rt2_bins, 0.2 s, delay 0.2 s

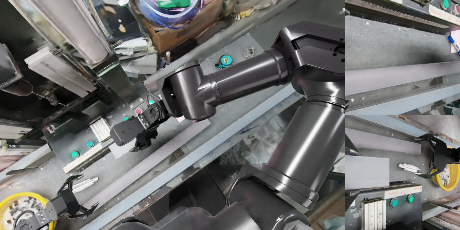R 300 -38 183, 1 71 -71, 100 2 3, 50. L 245 181 85, 1 -67 -75, -100 -1 0, 107. Camera 199 -150 759, 16 -11 -98, -55 -83 0

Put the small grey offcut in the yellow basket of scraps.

0 118 154 115 121 128 128 187 128 128 128 128 128 128 0
